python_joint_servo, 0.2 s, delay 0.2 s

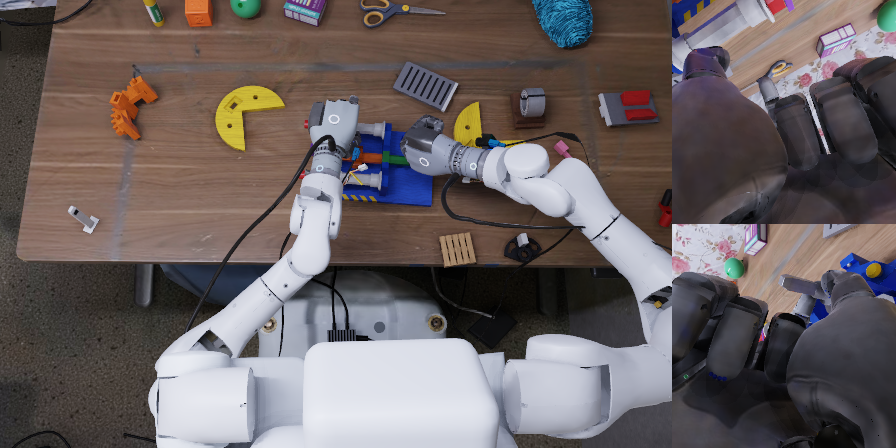R joints -39 -66 -31 -124 -110 35 -9, 530 -137 130, 87 -8 -49, -12 -99 -4, 12, tips -53 -158 226, -52 -176 226, -25 -142 130, -7 -151 124, 12 -154 121. L joints 51 21 45 -116 87 37 -24, 553 6 128, 42 -7 -90, 90 17 41, 34, tips -55 143 227, -55 187 228, -20 146 129, -1 148 123, 18 153 118. Camera -14 54 1279, 29 -1 -96, -2 -100 0
right.servo_j([-0.686, -1.147, -0.541, -2.156, -1.922, 0.610, -0.164])
right.gripper.move(0.012)
right.move_thumb(-0.053, -0.158, 0.226)
right.move_index(-0.052, -0.176, 0.226)
right.move_middle(-0.025, -0.142, 0.130)
right.move_ring(-0.007, -0.151, 0.124)
right.move_little(0.012, -0.154, 0.121)
left.servo_j([0.887, 0.369, 0.789, -2.027, 1.514, 0.653, -0.423])
left.gripper.move(0.034)
left.move_thumb(-0.055, 0.143, 0.227)
left.move_index(-0.055, 0.187, 0.228)
left.move_middle(-0.020, 0.146, 0.129)
left.move_ring(-0.001, 0.148, 0.123)
left.move_little(0.018, 0.153, 0.118)

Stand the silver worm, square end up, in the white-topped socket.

right.servo_j([-0.697, -1.132, -0.563, -2.132, -1.956, 0.587, -0.177])
right.gripper.move(0.000)
left.gripper.move(0.037)
left.move_thumb(-0.054, 0.144, 0.227)
left.move_index(-0.055, 0.187, 0.227)
